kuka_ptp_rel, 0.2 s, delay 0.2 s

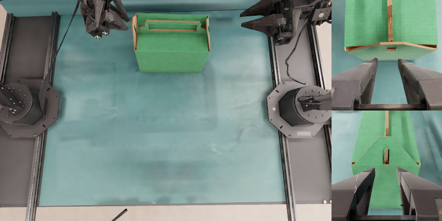R joints -76 -19 53 -95 -71 59, 203 -218 231, 0 97 -25, 100 0 0, 23. L joints 42 -9 24 -33 49 59, 208 117 201, 0 -61 -79, -100 1 0, 22. Camera -137 12 681, 19 -2 -98, 0 -100 2

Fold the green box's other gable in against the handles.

R: PTP_REL {A1 -0.17, A2 -0.09, A3 -0.19, A4 -0.10, A5 0.12, A6 0.33}
R: GRIP(23.0)
L: PTP_REL {A1 -0.93, A2 1.03, A3 -1.02, A4 0.31, A5 -0.65, A6 -0.84}
L: GRIP(23.4)
